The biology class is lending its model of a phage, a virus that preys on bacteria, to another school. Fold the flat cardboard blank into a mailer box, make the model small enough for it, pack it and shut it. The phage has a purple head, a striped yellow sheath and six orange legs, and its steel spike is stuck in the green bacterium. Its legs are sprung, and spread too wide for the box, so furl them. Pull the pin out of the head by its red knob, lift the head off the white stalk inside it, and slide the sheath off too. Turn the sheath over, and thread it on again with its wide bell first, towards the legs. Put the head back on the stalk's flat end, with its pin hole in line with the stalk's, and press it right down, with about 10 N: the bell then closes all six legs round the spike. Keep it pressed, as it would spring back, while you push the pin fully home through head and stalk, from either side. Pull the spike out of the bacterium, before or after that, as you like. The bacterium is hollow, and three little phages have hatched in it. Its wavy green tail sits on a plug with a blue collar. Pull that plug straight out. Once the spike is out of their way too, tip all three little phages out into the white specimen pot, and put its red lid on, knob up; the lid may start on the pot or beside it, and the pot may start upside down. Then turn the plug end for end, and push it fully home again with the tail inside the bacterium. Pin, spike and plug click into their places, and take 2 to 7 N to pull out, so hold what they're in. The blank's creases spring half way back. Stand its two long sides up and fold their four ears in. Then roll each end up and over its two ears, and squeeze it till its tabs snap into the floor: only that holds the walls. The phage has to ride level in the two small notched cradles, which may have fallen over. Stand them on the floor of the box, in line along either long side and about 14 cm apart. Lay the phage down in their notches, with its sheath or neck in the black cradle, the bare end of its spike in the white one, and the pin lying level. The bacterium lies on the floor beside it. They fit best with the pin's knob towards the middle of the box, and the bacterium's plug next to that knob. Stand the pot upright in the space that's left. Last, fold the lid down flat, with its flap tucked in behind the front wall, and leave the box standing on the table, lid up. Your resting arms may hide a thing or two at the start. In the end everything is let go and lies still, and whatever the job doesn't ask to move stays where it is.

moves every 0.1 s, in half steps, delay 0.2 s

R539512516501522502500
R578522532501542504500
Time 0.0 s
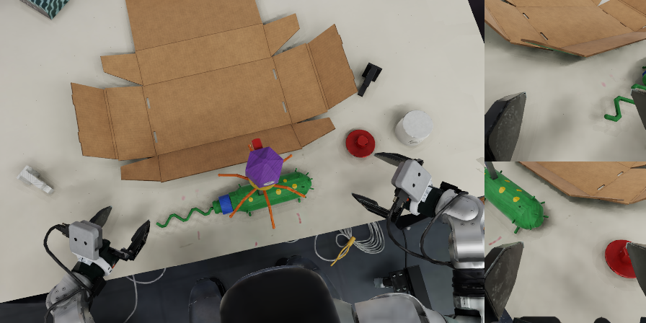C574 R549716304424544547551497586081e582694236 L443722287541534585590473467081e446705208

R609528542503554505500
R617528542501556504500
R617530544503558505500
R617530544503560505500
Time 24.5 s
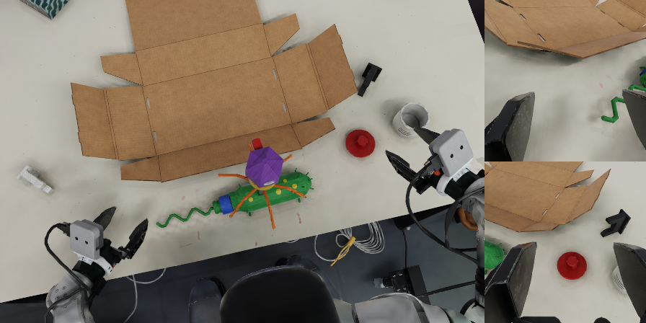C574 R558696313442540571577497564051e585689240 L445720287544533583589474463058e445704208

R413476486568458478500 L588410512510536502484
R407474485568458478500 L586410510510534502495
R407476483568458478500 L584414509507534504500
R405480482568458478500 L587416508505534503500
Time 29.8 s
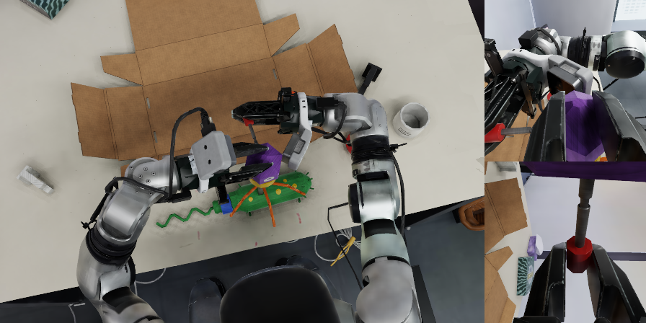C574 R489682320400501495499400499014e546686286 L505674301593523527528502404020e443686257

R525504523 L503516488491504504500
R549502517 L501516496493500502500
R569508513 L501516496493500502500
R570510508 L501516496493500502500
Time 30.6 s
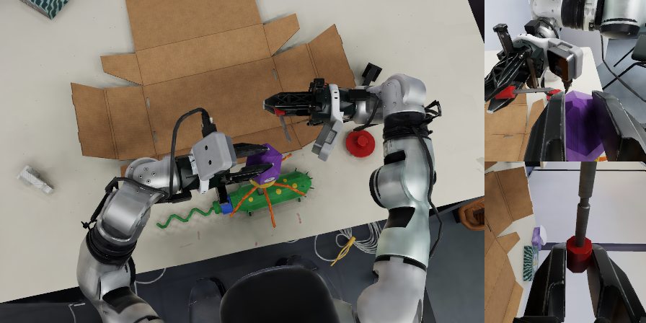C574 R504684323400504498496400501014e554672288 L505674300594524526526502404021e443686257

R510462451505498514490 L499516496493502502500
R519474451501500511490 L499516496493502502500
R507474471502500509490 L499516496491500502500
R508478477502500507490 L499516498491500502500
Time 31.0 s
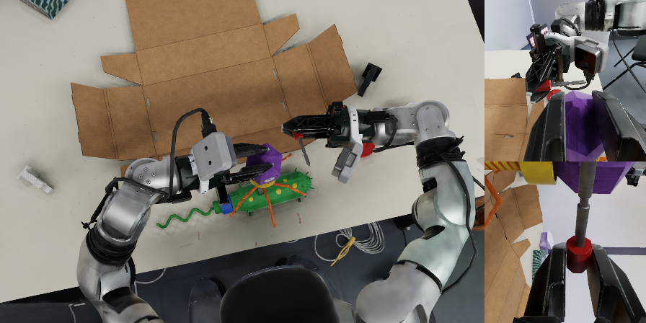C574 R510685314400504497496400502013e568676281 L505674300594523526526502404021e443686257

R511482482502502507490 L499516498493500502500
R515486481501504504490e529482476 L499516498493500504500
R512480486502504507490e521480481 L499516498493500502500
R513484489503504505490 L499516498491500502500
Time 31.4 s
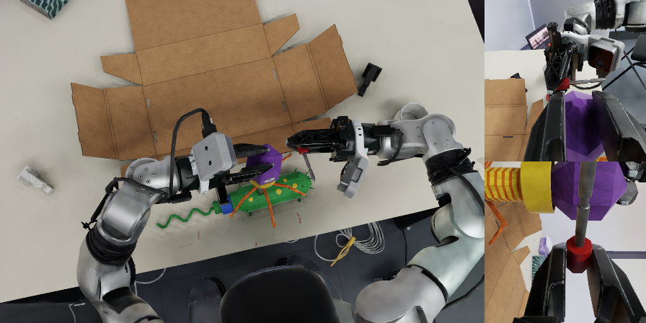C574 R511684309400503495497400502013e574676276 L505674300594523526526502404021e443686257

R509488490500502506490 L499516498493500502500
R511490490 L499516498491500502500
R512488493503504503490 L499516498493500502500
R511488497503504503490 L499516498491500502500
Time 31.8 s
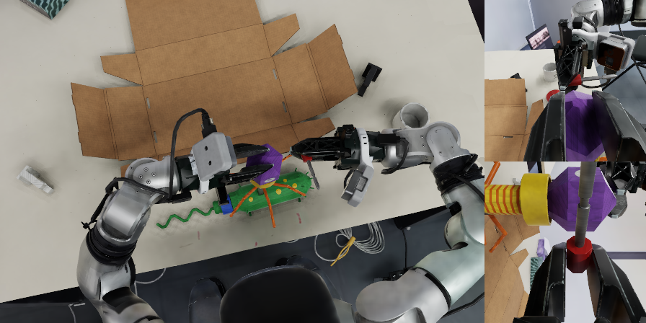C574 R512684305400502495498400503013e577674274 L505674300594523526526502404021e443686257

R508488502503504503490 L499516498491500502500
R505488505 L499516498491500504500
R506490508 L499516498493500504500
R506490508 L499516498493500502500
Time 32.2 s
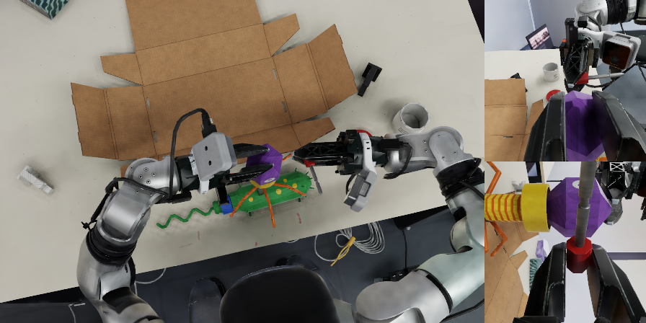C574 R513683303400501495499400502013e578673272 L505674300594523526526502404021e443686257

R506490508 L501516496493500502500
R504492507 L499514498493500502500
R503494505 L499516496493500502500
R501496502 L499516496491500502500
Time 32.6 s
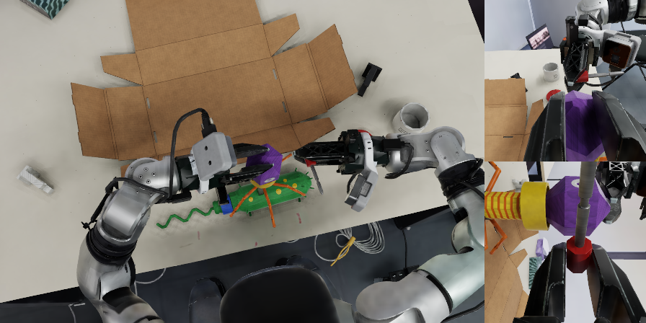C574 R514683304400502496498400501013e578673272 L505674300594523526526502404021e443686257

L499516496493500502500
L499516496493500504500
L499516496493500504500
L499516496491500504500
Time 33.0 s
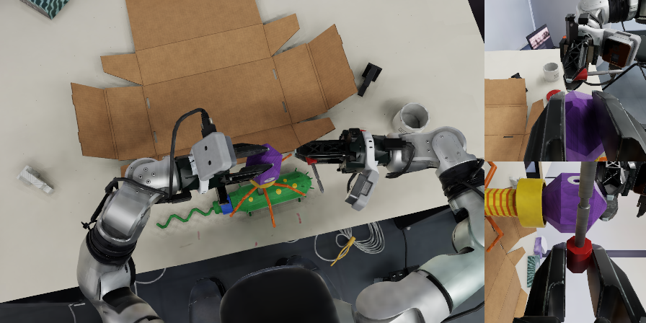C574 R514682304400501497499400501013e579672272 L505674300594523526526502404021e443687257

L501516496493502502500
L501516496493502502500
L499510498493500502540
L499506498491500502540
L500494498496500501535
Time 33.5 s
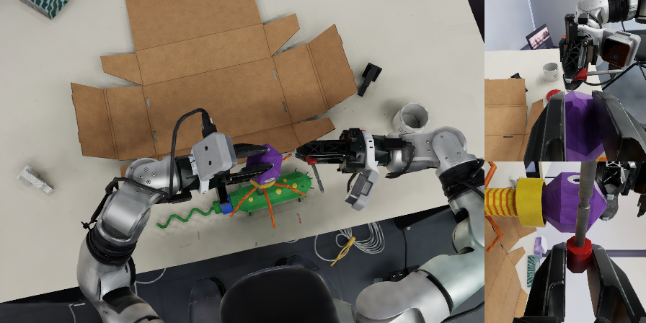C574 R514682304400501497499400501013e579672272 L505674300594524526526501404027e443686257

L500482498500502500516
L501512496498502508506
L501546496496502517500
L500548498498502516500
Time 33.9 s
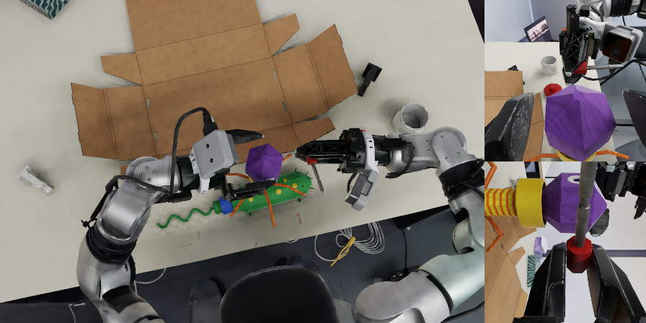C574 R514682304400501497499400501013e579672272 L505675300593528526527498404068e443686258

L503530497500502508500
L500510498502502500460
L500500498502500499460
L500496498504500499460
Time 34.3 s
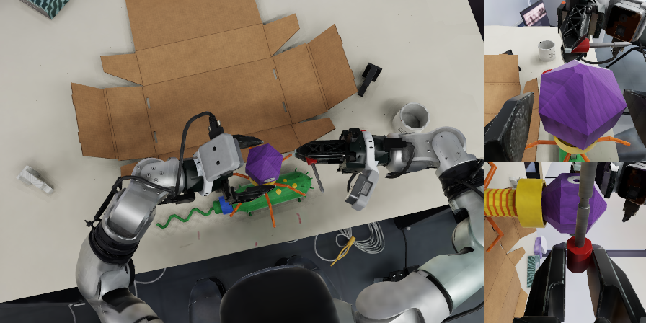C574 R514682304400501497499400501013e579672272 L505682300591535524527497404062e443686257

L500496498502500500460
L500496498502502499460
L500496498502502499460
L500484500
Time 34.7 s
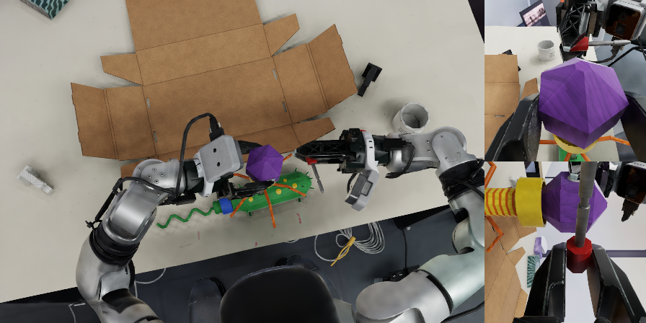C574 R514682304400501497499400501013e579672272 L505683300591535524526498404053e443687257

L500474500
L500460500
L500454498
L500442498
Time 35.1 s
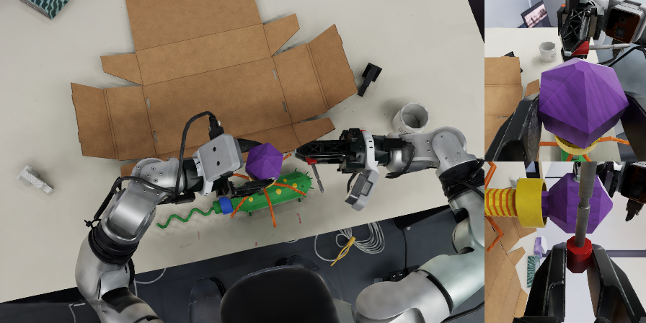C574 R514682304400501497499400501014e579672272 L505680300590535525526499404053e443685258

L500434498
L500428500
L500428498
L493446496
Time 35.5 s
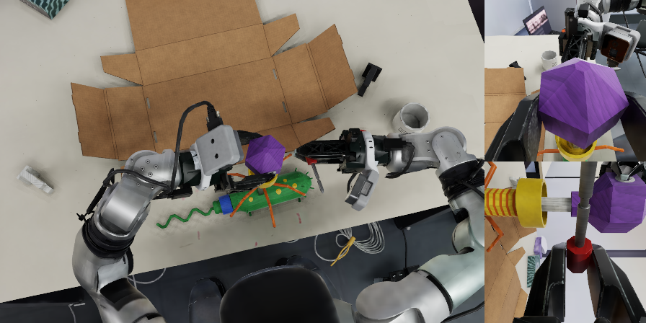C574 R514682304400501497499400501014e579672272 L505670300590535525526501404053e444679261

L484464492
L456484487
L437492480498500500490
L425498477500498498490
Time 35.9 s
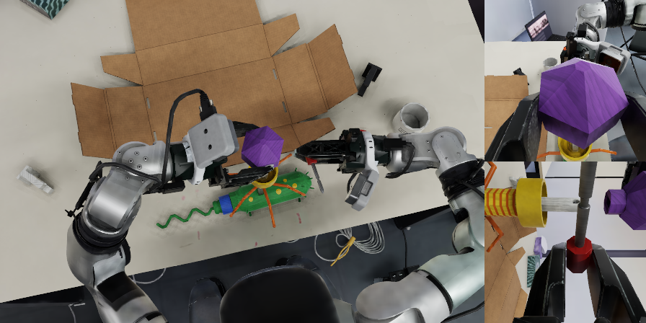C574 R514682304400501497499400501014e579672272 L502662299590535525527500404053e443672261

L447498482
L454510480502498499490
L448524478502494499490
L434534475504488499490
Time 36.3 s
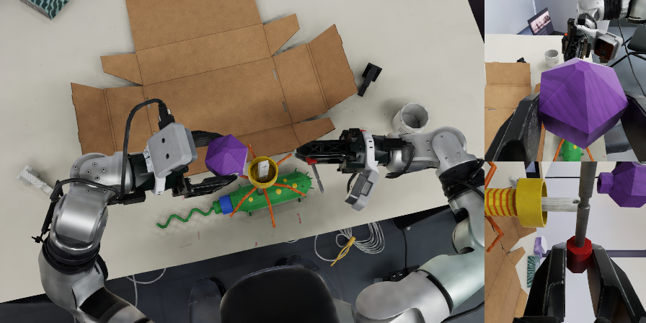C574 R514682304400501497499400501014e579672272 L491663296590535526529497404053e436672254

L458516479506494500490
L464520480508496500490
L462534480506496500490
L450552477504492501490
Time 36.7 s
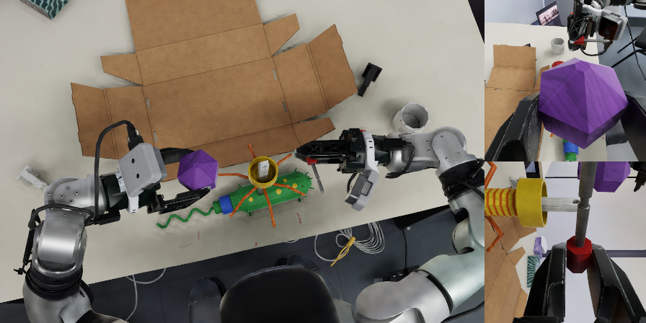C574 R514682304400501497499400501014e579672272 L481669293588535532535497406053e432677244

L465530483506494500490
L467530483508494500490
L465540483508494502490
L457556481505492503490
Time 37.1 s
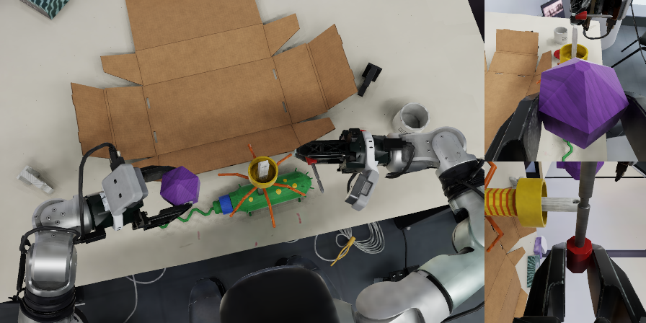C574 R514682304400501497499400501014e579672272 L473678289587534535539496408053e430682234

L469536486508494502490
L470538488508494502490
L469548486506494501490e507514454
L461564482504492501490e509516449
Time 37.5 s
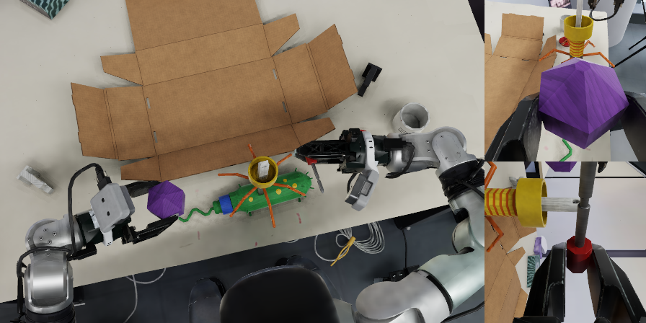C574 R514682304400501497499400501014e579672272 L467687286585535540544497410053e430687225

L470544486506494501490
L474542489506494501490
L472554487504492501490
L465570483502490500490
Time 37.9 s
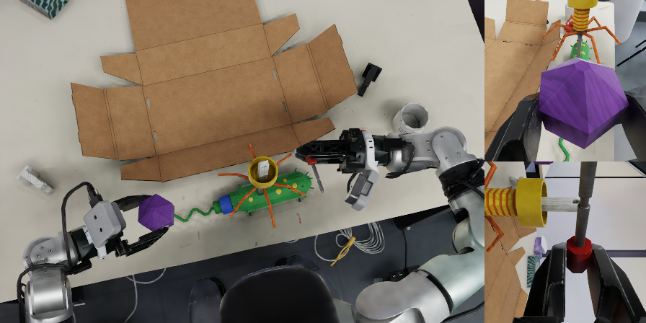C574 R514682304400501497499400501014e579672272 L462697283583535544548498412053e432690218

L474552489503494503490
L476554490503492503490e507504481
L481560487500492502490e507504479
L483564487498490500490
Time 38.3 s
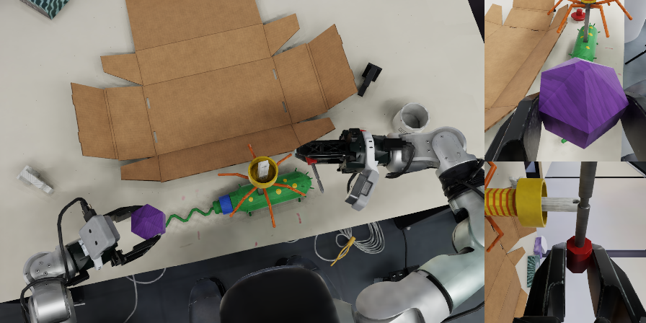C574 R514682304400501497499400501014e579672272 L457707281580534549552499415053e435695214

L486552490502492500490
L490540491500494500490
L494534492
L500530494498498500490
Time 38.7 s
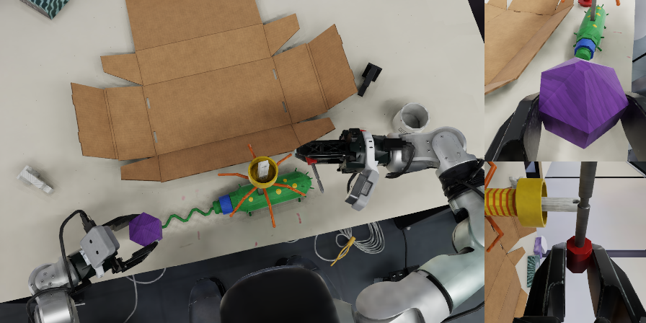C574 R514682304400501497499400501014e579672272 L454717279577534553557500418053e437697212

L501528496e499498498
L501522496500498500490e497494497
L501518496
L503514497
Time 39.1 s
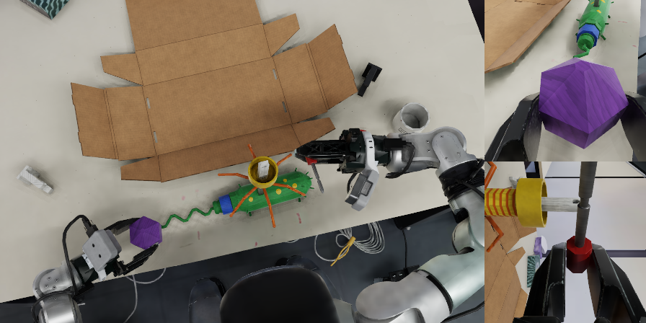C574 R514682304400501497499400501014e579672272 L453722279576536554558499419053e438698212

L503516497
L502516499
L502512499
L503506497
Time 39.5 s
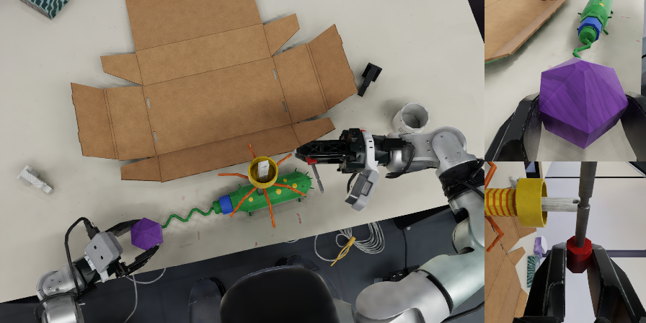C574 R514682304400501497499400501014e579672272 L453725279576535555559499420053e438698212

L503502495
L503502497
L503502497
L503502497
hold
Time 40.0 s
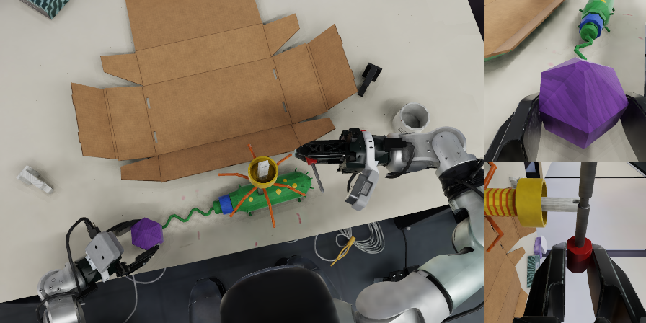C574 R514682304400501497499400501014e579672272 L453726279575535556559500420053e438699212

hold
L503500497500500498516
L503500495500500498516
L487486484500500498513
